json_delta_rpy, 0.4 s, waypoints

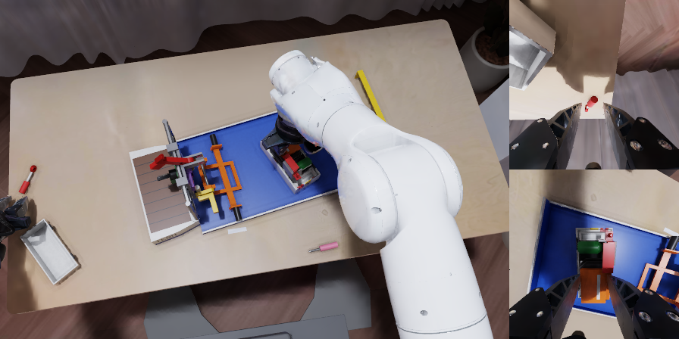R 520 -113 91, -6 -3 -100, -42 91 0, 41. L 498 533 34, 72 -11 -69, 14 99 -1, 32. Camera 172 15 999, 31 -4 -95, -14 -99 0

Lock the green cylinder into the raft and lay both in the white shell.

{"right": {"position": {"x": 1.0, "y": 0.0, "z": 2.0}, "rotation": {"roll": -0.1, "pitch": 0.1, "yaw": 0.0}, "grip": 0.00}, "left": {"position": {"x": -0.1, "y": 0.2, "z": 0.0}, "rotation": {"roll": 0.0, "pitch": 0.0, "yaw": 0.1}, "grip": 0.38}}
